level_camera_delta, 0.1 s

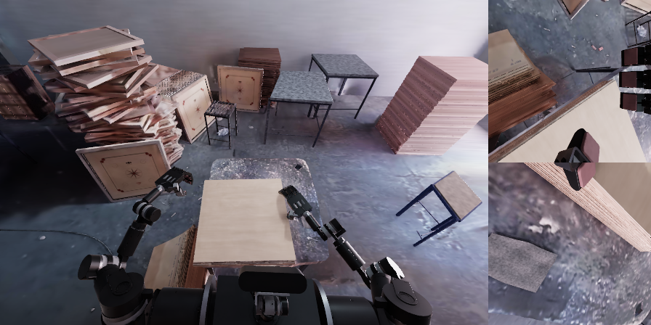R 344 1251 696, -79 57 22, 39 19 90, 117, tips -38 86 164, 67 209 226, 64 236 201, 63 256 169. L -372 1068 735, 92 39 5, 22 -41 -88, 80, tips -28 -96 160, -7 -179 186, -13 -203 163, -13 -221 132. Camera 1344, 1 74 67, 100 -1 0

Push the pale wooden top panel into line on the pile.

R513497497500501499500t501500501i500500500m500500500r500500500 L500500500500500500499t500500500i500500500m500500500
